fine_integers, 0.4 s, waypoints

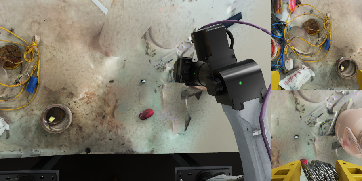R 369 -189 215, 18 6 -98, -5 -100 -7, 39. L 282 347 308, 48 -2 -88, -3 -100 1, 93. Camera 299 6 860, 2 -8 -100, 0 -100 8
36919,-18912,21488,-30631,866,-2704,3938,28212,34747,30771,30261,-335,7723,9297

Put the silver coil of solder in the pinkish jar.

37404,-28743,20328,-30671,4890,-1794,0,28208,34742,30778,30257,-341,7725,9300
